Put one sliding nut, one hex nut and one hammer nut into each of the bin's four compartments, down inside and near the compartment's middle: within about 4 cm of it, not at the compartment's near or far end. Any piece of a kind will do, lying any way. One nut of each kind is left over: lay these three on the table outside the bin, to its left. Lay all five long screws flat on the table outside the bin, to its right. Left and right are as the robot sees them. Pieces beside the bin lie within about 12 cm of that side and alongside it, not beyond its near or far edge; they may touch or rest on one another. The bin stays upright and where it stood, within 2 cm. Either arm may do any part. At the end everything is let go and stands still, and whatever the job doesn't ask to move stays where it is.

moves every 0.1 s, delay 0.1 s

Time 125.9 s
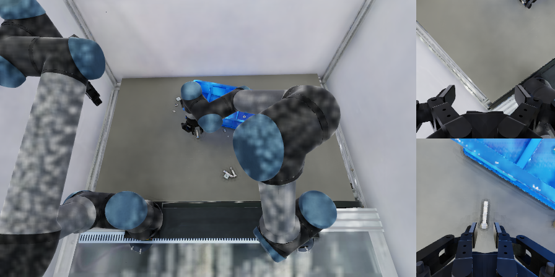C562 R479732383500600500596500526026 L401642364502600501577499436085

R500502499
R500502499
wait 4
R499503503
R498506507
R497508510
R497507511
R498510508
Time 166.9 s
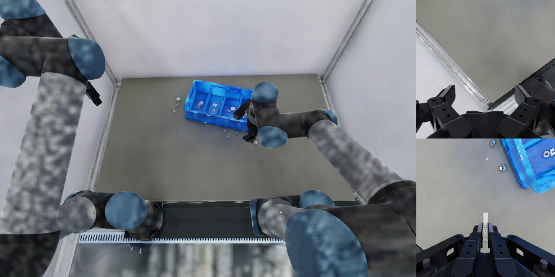C562 R541708365500600499562501579007 L401642364502600501577499436085

R523477529501485500493
R511489513500494500493
hold
hold
hold
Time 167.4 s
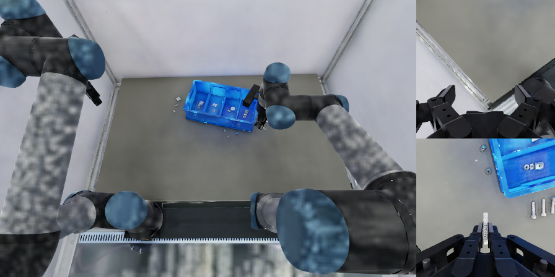C562 R546702372500600499551501586007 L401642364502600501577499436085

hold
R503504505
R508516516501498500493
R516533530500497500493
R524550539500495500493
R530561541499495500493
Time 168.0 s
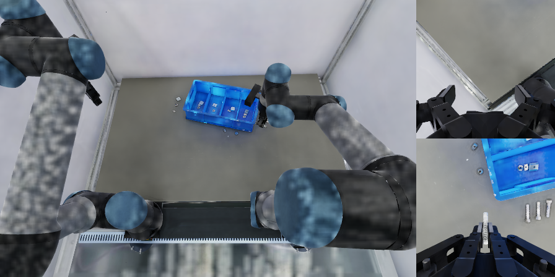C562 R550709379500600500549500587007 L401642364502600501577499436085

R533566537500495500493
R532564530500496500493
R527555520500496500493
R518537511500497500493
R508518503
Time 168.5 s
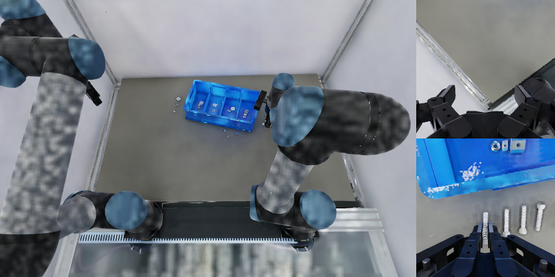C562 R564737394500600500542500591007 L401642364502600501577499436085

R502506499
R500502498
hold
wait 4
R500500500500500500514
R500499500500500500509
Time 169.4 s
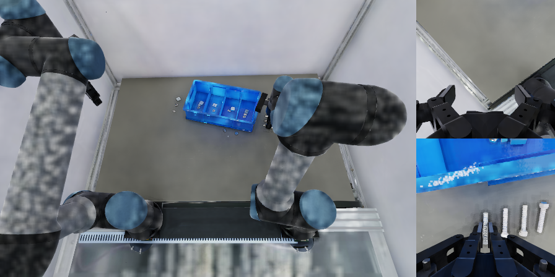C562 R564738394500600500542500591007 L401642364502600501577499436085

R500488500500500500509
R500478500
R499460500500508500512
R498450500500517500512
R481450494500524500511
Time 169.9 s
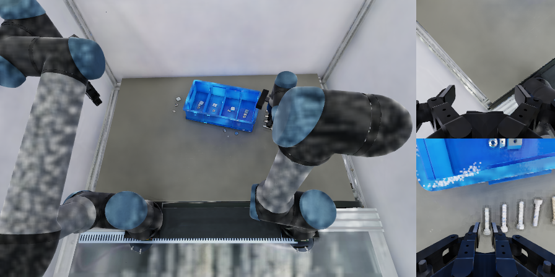C562 R564730393500600499547501588023 L401642364502600501577499436085

R465459488501524499500
R452467483501523499500
R452467483501523499500
R452467483500523500500
R451467482501523500500
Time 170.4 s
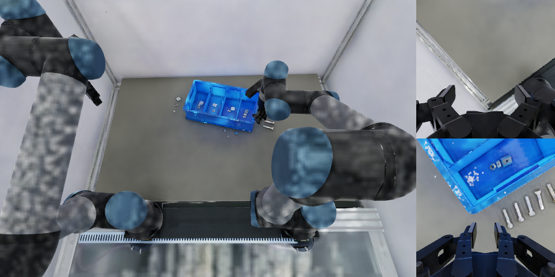C562 R549714387500600499576500565028 L401642364502600501577499436085

R451467482501523500500
R451467481501522500500
R452467481500522500500
R452467481501523500500
R468477488501515500500
